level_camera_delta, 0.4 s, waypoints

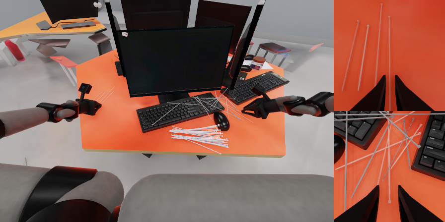R 386 451 442, -52 71 48, 67 -1 74, 26. L -368 464 493, 21 61 77, 96 0 -26, 13. Base. Camera 476, 0 72 70, 100 1 0

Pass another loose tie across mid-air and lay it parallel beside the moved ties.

R503502500500501500501 L500500500500500500501 B500500500
